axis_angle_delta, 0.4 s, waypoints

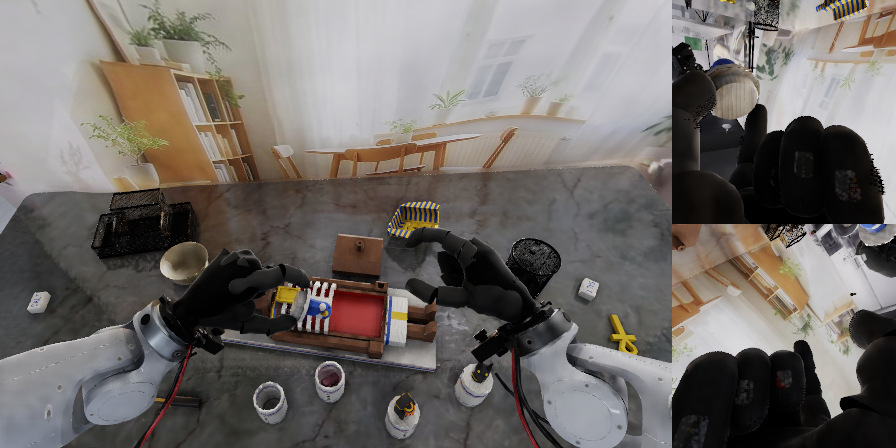R 407 -119 264, 10 99 -3, -98 9 -16, 47, tips -26 -121 219, -10 -174 206, -6 -114 116, 1 -118 100, 4 -112 83. L 377 42 232, -16 -89 -42, 79 -37 48, 36, tips -20 143 198, -9 182 189, -14 134 98, -5 130 90, 3 129 80. Camera 93 -19 711, 66 1 -75, -1 -100 -2

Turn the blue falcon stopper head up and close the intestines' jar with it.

right position: 0.5 2.1 1.4; rotation: 0.96 -0.20 0.16 5.8; gripper: 5.0; thumb: 0.0 0.0 0.0; index: 0.0 0.0 0.0; middle: 0.0 0.0 0.0; little: 0.0 0.0 0.0
left position: 2.1 -1.7 2.1; rotation: -0.98 0.18 0.04 18.5; gripper: 0.0; thumb: -0.1 -0.1 0.0; index: 0.0 0.0 0.0; middle: 0.0 0.0 0.0
